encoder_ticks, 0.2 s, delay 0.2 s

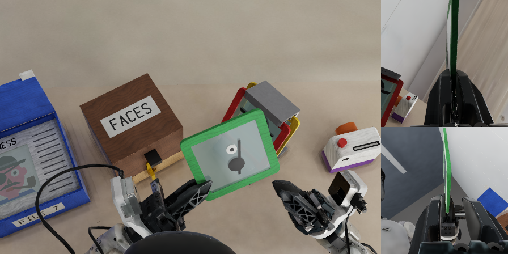R joints -11 -39 6 9 92 23 79, 241 -126 193, 19 72 67, 82 27 -51, 22. L joints -7 33 -29 -42 -64 -1 -11, 227 -10 235, 51 -72 47, -83 -27 49, 5. Camera -3 -3 859, 45 3 -89, 7 -100 1
1928,1600,2120,2149,3089,2306,2951,22,1971,2426,1713,1574,1319,2033,1924,5

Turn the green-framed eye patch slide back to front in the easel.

1972,1551,2120,2176,3100,2362,2955,22,1930,2454,1717,1634,1590,1989,1864,0
